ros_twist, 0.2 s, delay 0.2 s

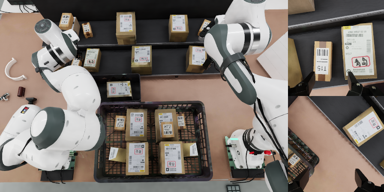R 335 -280 332, 0 0 -100, 73 -68 0, 89. L 470 438 165, 20 2 -98, -13 -99 -5, 66. Camera -90 32 1040, 34 0 -94, -1 -100 -1

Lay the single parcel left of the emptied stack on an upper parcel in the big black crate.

right_twist: {linear: {x: 0.000, y: 0.000, z: 0.000}, angular: {x: 0.00, y: 0.00, z: 0.00}}
right_gripper: {position: 0.089}
left_twist: {linear: {x: 0.001, y: 0.027, z: -0.068}, angular: {x: 0.00, y: -0.02, z: 0.00}}
left_gripper: {position: 0.066}
